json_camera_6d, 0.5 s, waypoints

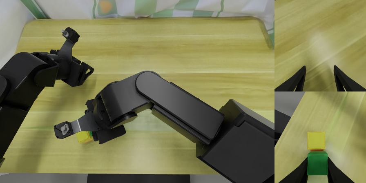R -114 102 395, -48 48 74, -41 -86 29, 31. L -172 -80 464, 32 -20 93, 86 48 -19, 52. Camera 473, -1 -33 -95
{"right": {"position": [-0.114, 0.102, 0.395], "rotation": [-0.774, 0.166, -0.611, -0.413, -0.863, 0.290], "gripper": 0.031}, "left": {"position": [-0.172, -0.080, 0.464], "rotation": [0.411, -0.851, -0.326, 0.855, 0.484, -0.185], "gripper": 0.052}}

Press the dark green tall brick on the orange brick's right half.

{"right": {"position": [-0.118, 0.108, 0.397], "rotation": [-0.773, 0.164, -0.613, -0.415, -0.861, 0.294], "gripper": 0.018}, "left": {"position": [-0.173, -0.080, 0.464], "rotation": [0.411, -0.851, -0.326, 0.855, 0.484, -0.185], "gripper": 0.052}}
